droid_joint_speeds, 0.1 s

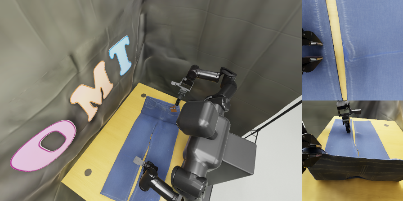R joints 48 -71 -39 -108 -96 78 26, 250 -348 271, 5 73 -68, 9 -68 -72, 9. L joints 22 12 -1 -117 54 78 39, 258 180 22, 23 -11 -97, 0 -99 11, 21. Camera 118 365 1309, 27 -50 -82, -88 -48 0

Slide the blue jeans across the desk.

[-0.01, -0.01, 0.02, 0.01, -0.01, -0.02, -0.01, 1.00, 0.01, 0.01, 0.00, 0.00, 0.01, -0.01, 0.01, 0.81]
